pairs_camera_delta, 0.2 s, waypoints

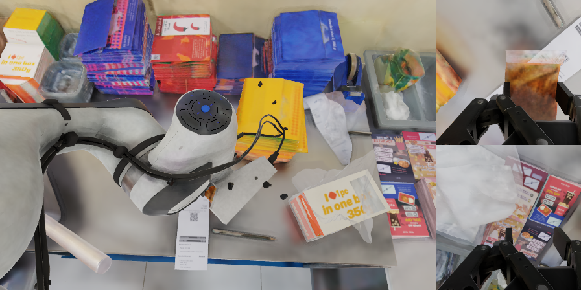R 641 87 524, -5 29 96, -94 31 -14, 52. L -18 91 653, 0 38 92, -71 66 -27, 55. Camera 753, 1 -41 -91

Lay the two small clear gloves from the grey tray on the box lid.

R: position x=+46 y=-12 z=-3 rotation rx=+2.0 ry=-0.6 rz=+0.9 grip=-1 | L: position x=+49 y=-4 z=-13 rotation rx=-1.4 ry=+1.0 rz=+3.7 grip=-26
